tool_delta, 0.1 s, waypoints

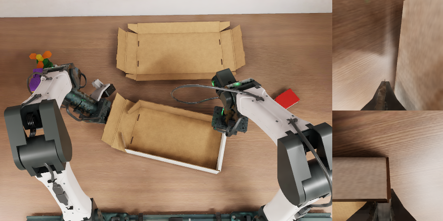R 181 847 250, 3 100 -9, 97 -5 -23, 9. L -187 845 283, 58 80 -18, 78 -60 -18, 0. Camera 886, -1 94 35, 100 1 0

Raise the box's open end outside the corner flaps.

R500500500500501500491 L500490509502501501500
